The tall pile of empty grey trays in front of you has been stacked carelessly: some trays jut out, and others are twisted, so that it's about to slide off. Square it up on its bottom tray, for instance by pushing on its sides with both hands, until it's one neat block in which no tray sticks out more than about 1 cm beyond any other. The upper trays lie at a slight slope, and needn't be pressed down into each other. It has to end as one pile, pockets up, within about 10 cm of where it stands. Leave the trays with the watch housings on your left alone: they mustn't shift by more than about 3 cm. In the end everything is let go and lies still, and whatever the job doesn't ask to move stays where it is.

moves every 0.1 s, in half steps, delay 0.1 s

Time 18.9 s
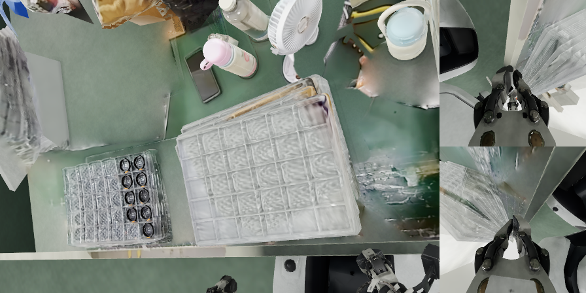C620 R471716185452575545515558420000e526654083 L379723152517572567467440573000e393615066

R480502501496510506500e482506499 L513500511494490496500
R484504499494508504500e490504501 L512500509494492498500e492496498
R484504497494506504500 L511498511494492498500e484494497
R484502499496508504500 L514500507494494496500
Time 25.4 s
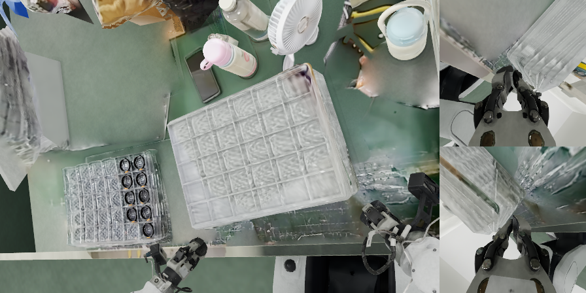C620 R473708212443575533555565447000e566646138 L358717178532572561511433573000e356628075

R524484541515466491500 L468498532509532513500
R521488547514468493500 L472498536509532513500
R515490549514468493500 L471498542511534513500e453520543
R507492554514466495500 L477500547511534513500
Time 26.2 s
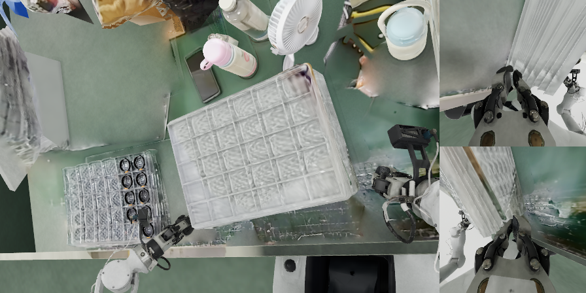C620 R476705230436575516575565495000e562645157 L349718193547571553553430548000e335634093

R474504573512466499500 L492498564509534513500
R468508570510468499500 L496496564507532510500
R466506564510472501500 L499496558507526510500
R473506551506480500500 L499496546508520508500
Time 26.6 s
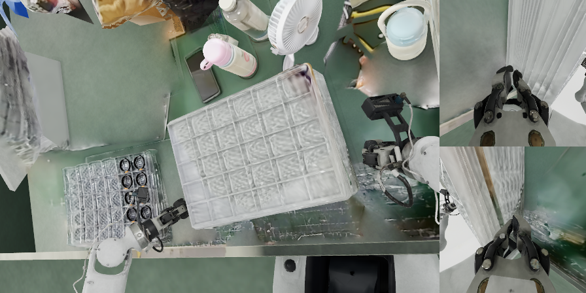C620 R471706243434575506574564519000e552647172 L348717205552572545568433530000e327636106

R478506541504484500500 L500496536506516506500
R478506533504486500500 L500496530504512504500
R480504527504490500500 L501496524502510504500
R485504521502492500500 L501496520502508504500
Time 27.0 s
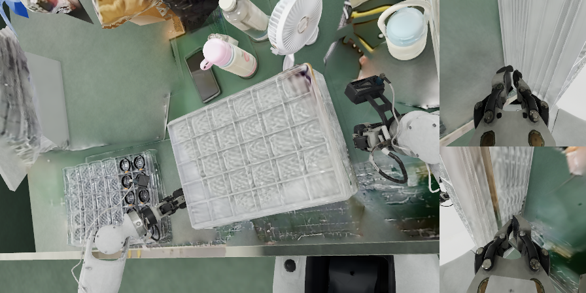C620 R467707250433574500571564530000e544647181 L348717211554573542573435520000e324637114

R489504517502494500500 L501496518502508502500
R489502515502494500500 L501498514502506502500
R489502513502494500500 L499498514502504502500
R489502513502494500500 L499496514502506502500
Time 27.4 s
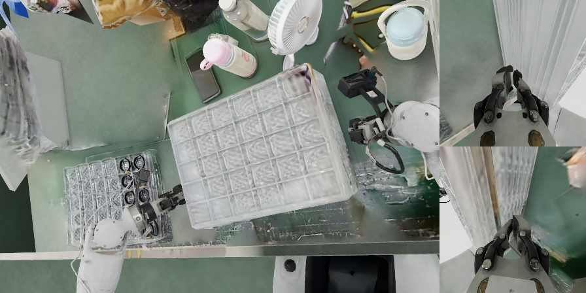C620 R465708253433574498569564534000e539647184 L348717214555574540575436516000e323637118

R491502512 L499496514502506502500
R493500510500496500500 L499496512e502508508
R496500506 L500498506
R496500504 L500498504
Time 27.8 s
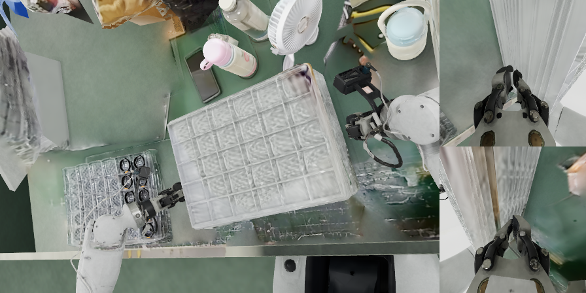C620 R463709255433574496568564537000e536646187 L349717216555574538576437513000e322638120

L498498504
L498498504
L498498504
hold
hold
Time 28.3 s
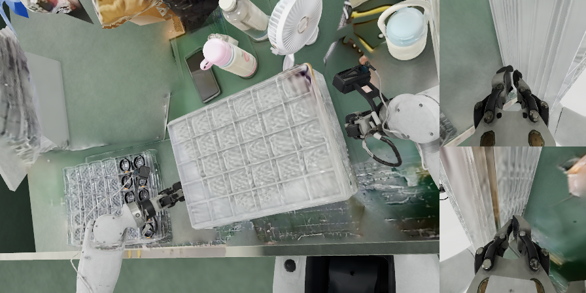C620 R463709255433574496568564537000e535646187 L348716216555574539576436513000e323638120

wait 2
R486498495 L516500503
R473498490 L530500504
R469500488 L534500504
R477502489 L528500506
R481502491 L524500507
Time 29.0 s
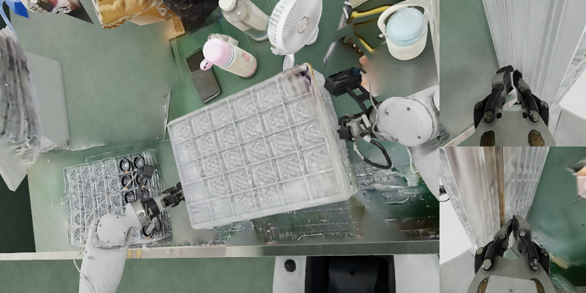C620 R459708254433574496568564537000e535647187 L352717217555574539576437514000e323639120

R481502491 L526498508
R489502485 L518498503
R495502476500502500500 L512498501502506498500
R498502470500504502500 L512496501502508498500
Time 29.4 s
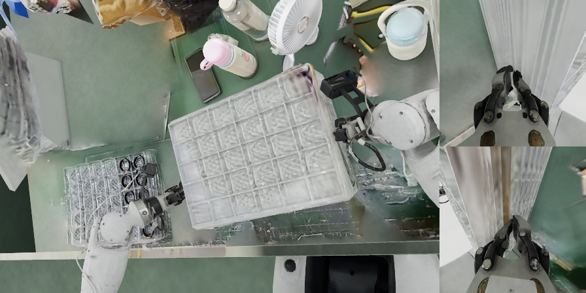C620 R457708253433575497569563537000e535647187 L354717218554575539577438514000e323640121

R496502468500504502500 L510496499502508498500
R493500476 L510496499502506498500
R491498481 L510496501
R502496492 L500496498
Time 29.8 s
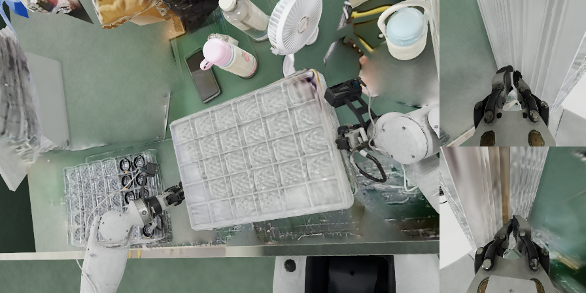C620 R458709249434575500570562534000e539649183 L354717218555575537577438511000e323639121

R514496499 L488496493
R523480485500506502500 L482478495500508498500
R530466470500512500500 L478464495498512500500
R519476475500506500500 L486474501500508502500
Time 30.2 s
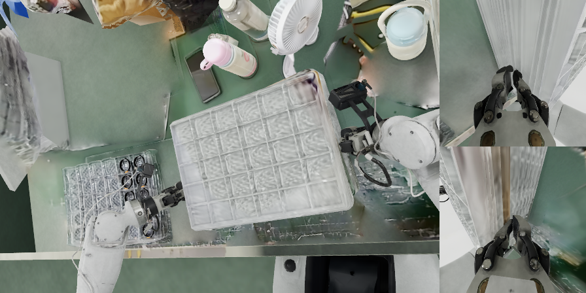C620 R461707247433574501571563532000e543648181 L352714217558574535577436508000e322638122

R507494490 L494492500
L502502496
L502502496
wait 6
R488500499 L512500501
R478500499 L522500503500498500500
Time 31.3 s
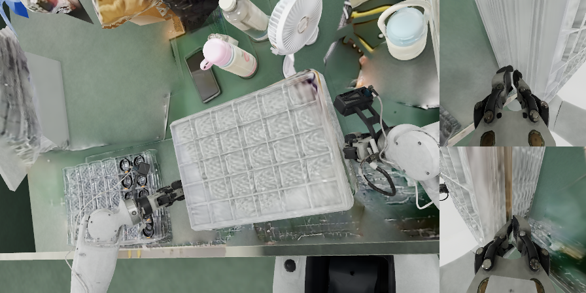C620 R462705244433574502571563531000e547648178 L351712217558574534577437506000e321636123

R472498494 L524500505
R474498492 L522498503
R482496505500496502500 L514496503502498498500
R483494513500492502500 L512494503502496498500
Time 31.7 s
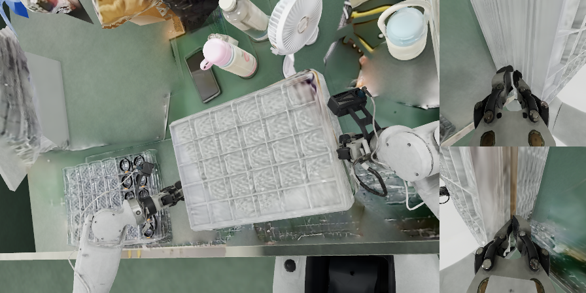C620 R459705245434575502572563531000e545648179 L354712217556575534578438508000e321637122

R483492517500492502500 L512494503502494496500
R483492519500492502500 L512494503502494496500
R483494511500492502500 L510494505
R484496505 L510496503
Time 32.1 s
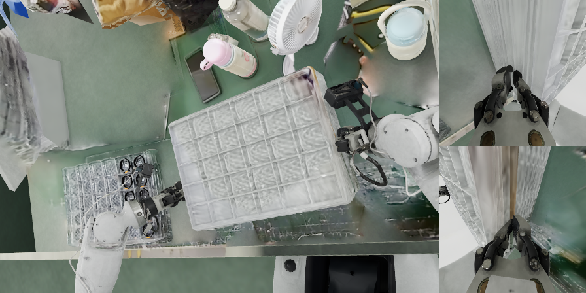C620 R459705248434575499570563533000e542647182 L354712217555575536578438510000e322637121

R498498502 L498498500
R510498505 L486498497
R514480503502502502500 L478478505500502498500
R520464501502506500500 L471462512500504500500
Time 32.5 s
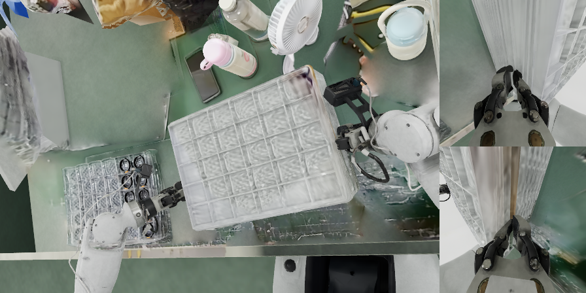C620 R459704249433574498569564535000e541647183 L354712217556574537577437509000e322637120

R500472498 L491470518
R482490495 L513490513
R474496492 L524498507
R474498492 L522498507
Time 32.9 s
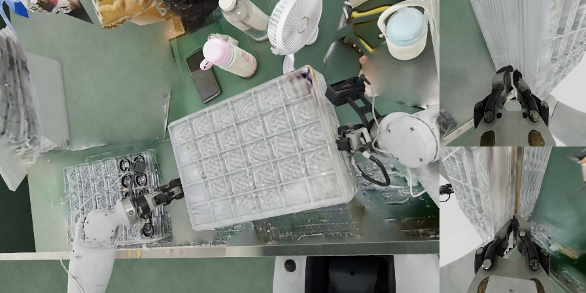C620 R459700249433574501570563533000e543646182 L353707219557574535577437508000e321635122

R484498497 L514498501500498500500
R486496499500494500500 L514496493500496498500
R486498497500492502500 L515496491
R486498497500494502500 L514498493
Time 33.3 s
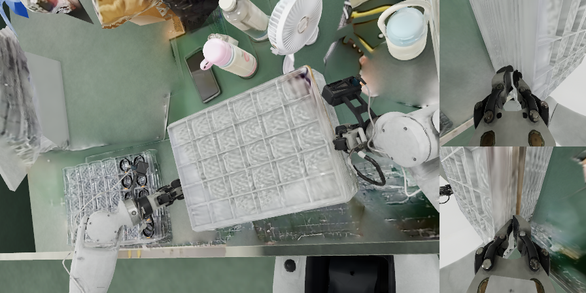C620 R459700249434575500571562533000e542646183 L354708218555575536578438510000e321635121

R498498498 L500498494
R508498500 L490498493
R508498502 L488498497
R514498505 L484498497e505504490
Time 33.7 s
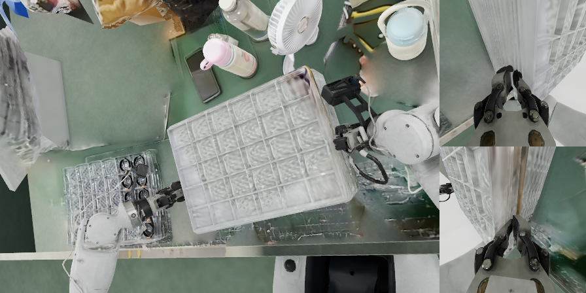C620 R459700249433574499569563535000e542646183 L354707217556574536577437510000e321635120

R514496505 L484496495e505504490
R516496507 L482496497
R516496507 L484498497
R516496507 L484498497
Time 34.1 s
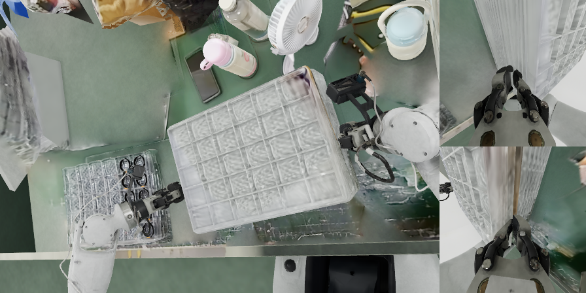C620 R461699250433574498569563535000e543645183 L351707216556574536577437510000e321635119

R516496507 L484496497
R510496505 L490498499
R504498502 L496498500
hold
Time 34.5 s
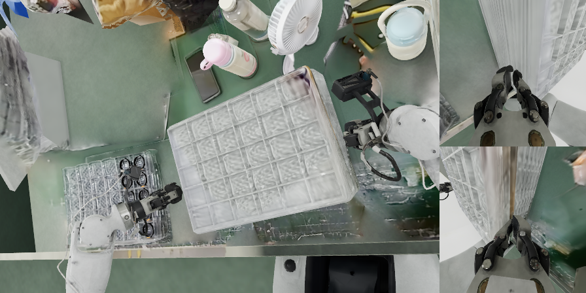C620 R464699250433574499569563535000e544644183 L349706216556574536577437510000e321635118

hold
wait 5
R532468502500500500540 L473468484500498500540
R564436504500500500540 L446436467500498500540
R568418494502502500540 L449424455502498502540
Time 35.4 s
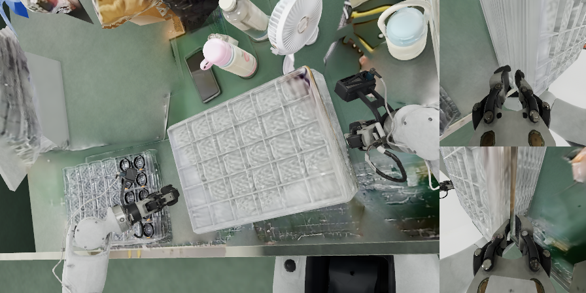C620 R468695250433574498569564535020e546643182 L345702213557574536576436510019e322633116

R554418475502500500540 L469424446502498502540
R538430460502500500540 L487434443500500500540
R533440458502500500540 L495444444500500502540
R524460459500500500540e542466470 L501460452500498502540e515468453
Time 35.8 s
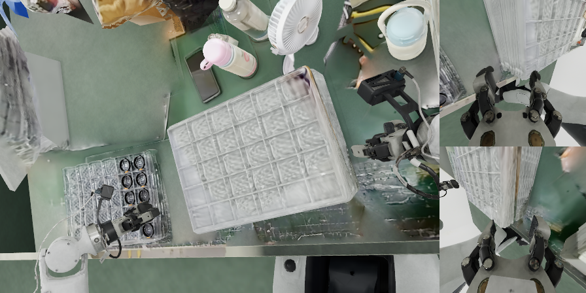C620 R478680245433574499569563535080e556637176 L340687203557574537577437510078e324629105

R518474465500500500533e534468474 L502470462500498500536e508462460
R511488481500500498519 L499488476498500500521
R502496494500500498506 L498498492500500500508
hold
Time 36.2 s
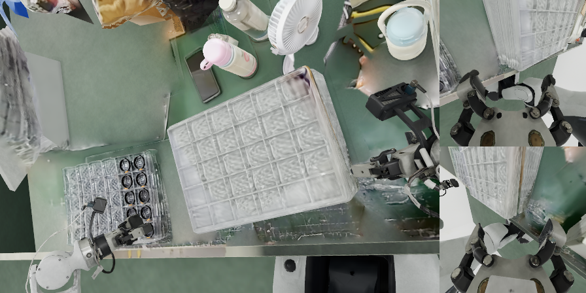C620 R481675239433574499569563535119e561632172 L341682196556574537577437510119e326625099

hold
hold
hold
hold
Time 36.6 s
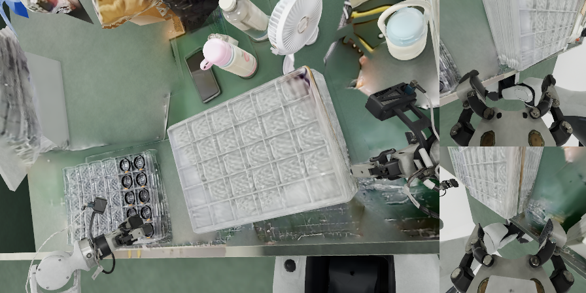C620 R481675239433574499569563535120e561632172 L341682196556574537577436510119e326625098

hold
hold
hold
hold
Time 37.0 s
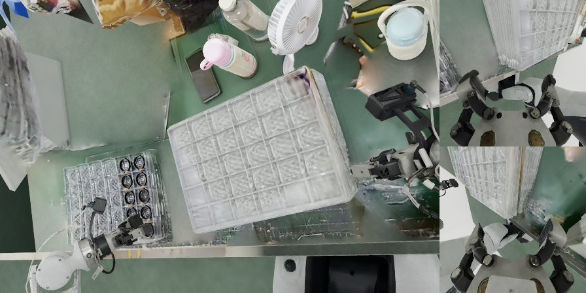C620 R481675239433574499569563535120e561632172 L340682196556574537577437510119e327625098

hold
hold
hold
hold
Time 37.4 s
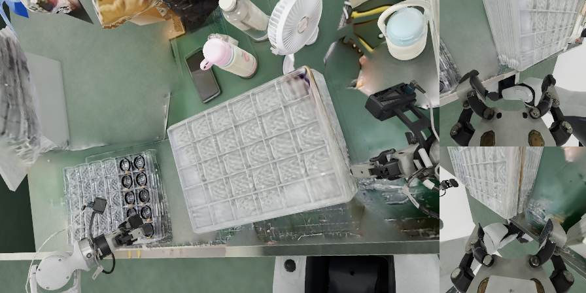C620 R481675239433574499569563535120e561632172 L340682196556574537577437510119e327625098

done
